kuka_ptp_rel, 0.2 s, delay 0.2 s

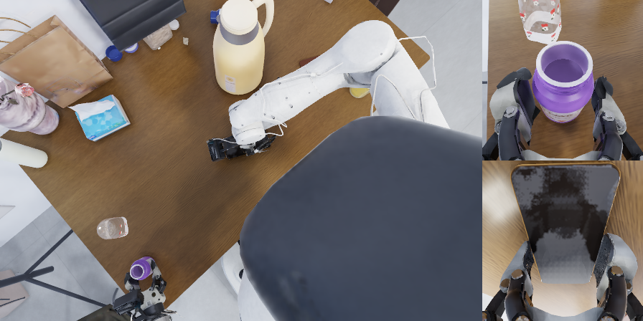R joints -2 -59 -29 -94 -12 7 59, 351 -131 13, 1 0 -100, 90 -43 1, 73. L joints 28 -22 58 -98 -3 18 76, 262 371 55, 92 -25 -31, -25 -97 2, 62. Camera 190 35 970, 13 -12 -98, -67 -75 0

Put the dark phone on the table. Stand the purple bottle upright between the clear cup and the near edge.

R: PTP_REL {A1 0.02, A2 -0.01, A3 0.00, A4 0.10, A5 -0.01, A6 -0.18, A7 -0.03}
R: GRIP(99.8)
L: PTP_REL {A1 0.02, A2 0.01, A3 -0.02, A4 -0.09, A5 -0.01, A6 0.08, A7 -0.08}
L: GRIP(91.6)
